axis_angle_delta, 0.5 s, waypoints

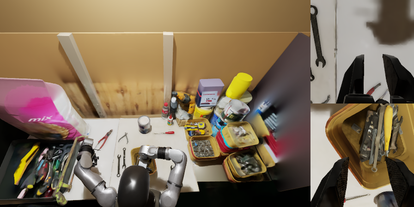R 220 -12 162, -1 0 -100, 20 98 0, 43. L 206 336 132, -18 -4 -98, -18 98 -1, 21. Camera -50 -61 1051, 66 0 -75, 3 -100 2

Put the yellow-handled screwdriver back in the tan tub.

right position: -0.5 -0.2 0.8; rotation: 0.12 0.61 0.78 0.8; gripper: 4.5
left position: 0.0 0.0 0.0; rotation: 0.79 0.29 -0.54 0.3; gripper: 2.1
